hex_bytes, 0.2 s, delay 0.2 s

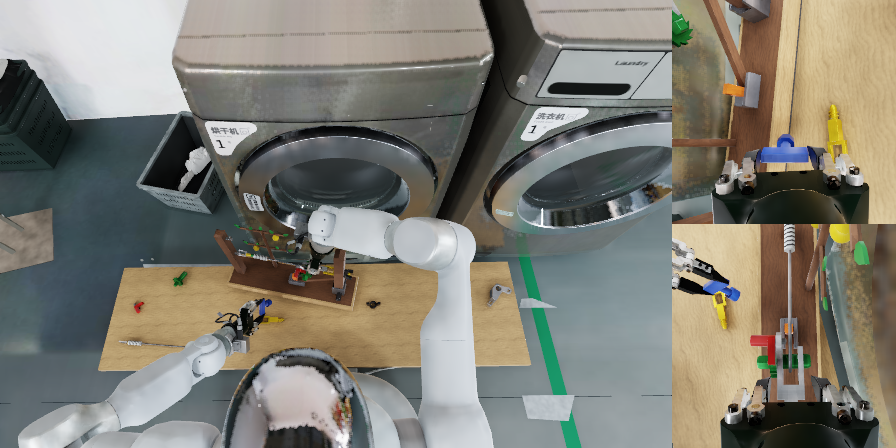R -96 1173 472, -20 98 2, 20 3 98, 45. L -270 1289 376, 32 69 65, 0 68 -73, 53. Camera 1491, -2 88 47, 100 2 0

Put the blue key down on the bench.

80080080080080080086D6D68487EC70078F809E0A
